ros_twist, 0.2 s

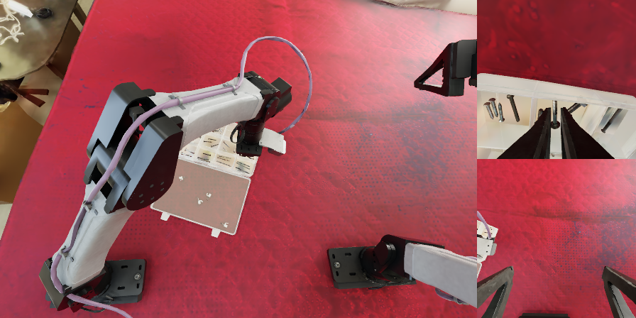R 279 -351 319, 48 0 -88, 2 -100 1, 90. L 312 -43 17, -1 1 -100, -99 17 1, 9. Camera 50 12 562, 40 -4 -92, -5 -100 2

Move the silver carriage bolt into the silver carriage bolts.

right_twist: {linear: {x: 0.000, y: 0.000, z: 0.000}, angular: {x: 0.00, y: 0.00, z: 0.00}}
right_gripper: {position: 0.090}
left_twist: {linear: {x: 0.000, y: 0.000, z: 0.000}, angular: {x: 0.00, y: 0.00, z: 0.00}}
left_gripper: {position: 0.009}
